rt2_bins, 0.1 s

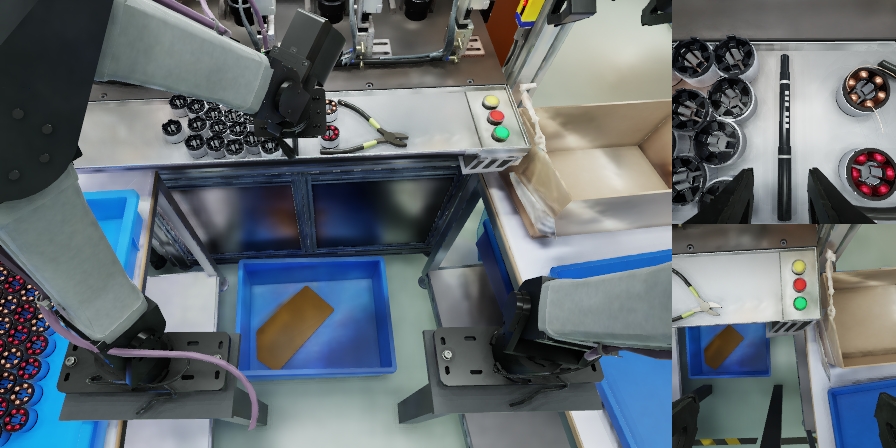R 272 -273 311, 46 1 -89, 0 -100 -1, 90. L 369 60 68, 62 5 -78, 5 -100 -3, 27. Camera -96 1 557, 48 -2 -88, -2 -100 1

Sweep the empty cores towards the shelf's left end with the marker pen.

0 128 128 128 128 128 128 0 128 128 128 127 128 129 177
